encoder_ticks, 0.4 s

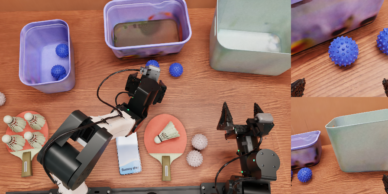R joints -7 1 0 -1 -8 9, 242 -258 183, 100 0 -3, -1 -99 -16, 93. L joints -38 107 45 27 -21 -3, 396 12 71, 83 -20 -53, -32 -94 -15, 81. Camera 20 34 893, 35 -1 -94, -3 -100 0
1970,2059,2045,2033,1957,2148,93,1614,3265,2561,2360,1810,2009,81

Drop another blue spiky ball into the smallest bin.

1970,2059,2045,2033,1957,2148,93,1639,3389,2657,2395,1833,2025,82
